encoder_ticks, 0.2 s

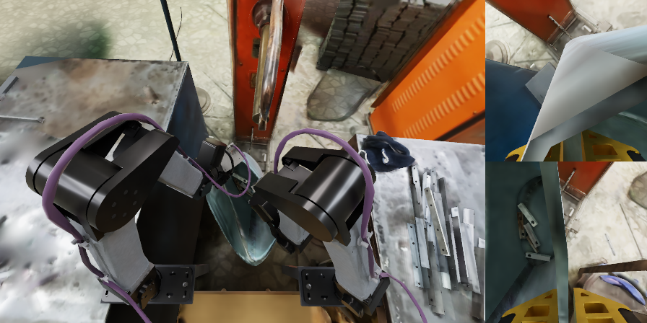R joints 46 129 19 55 27 10, 250 -78 -109, 68 5 -73, 36 -89 27, 5. L joints -25 117 35 28 -4 30, 345 83 -73, 57 -18 -81, -69 -63 -35, 9. Camera 57 5 560, 43 1 -90, 1 -100 -1
2573,3515,2260,2672,2352,2158,5,1759,3379,2450,2362,1997,2384,9

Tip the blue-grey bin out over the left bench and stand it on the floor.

2626,3402,2302,2693,2531,2171,0,1777,3198,2411,2370,2036,2559,0
